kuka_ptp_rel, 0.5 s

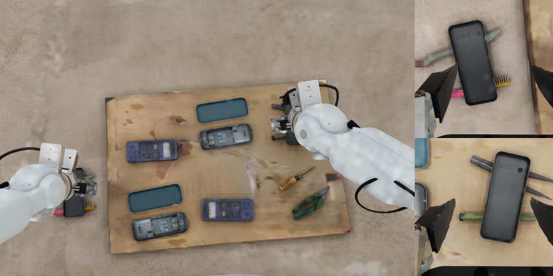R joints -10 52 -59 68 97 -27 29, 535 -244 102, 35 2 -94, 11 -99 2, 75. L joints -1 -42 84 -79 -106 23 -22, 418 290 86, 18 -4 -98, -21 -98 0, 75. Camera 178 -3 1391, 24 -2 -97, -9 -100 0

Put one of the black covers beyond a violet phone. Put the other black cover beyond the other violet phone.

R: PTP_REL {A1 -0.33, A2 -0.78, A3 0.01, A4 0.46, A5 5.41, A6 3.62, A7 3.34}
R: GRIP(76.3)
L: PTP_REL {A1 -0.07, A2 0.12, A3 -0.01, A4 1.75, A5 -5.59, A6 -1.42, A7 -1.72}
L: GRIP(75.9)
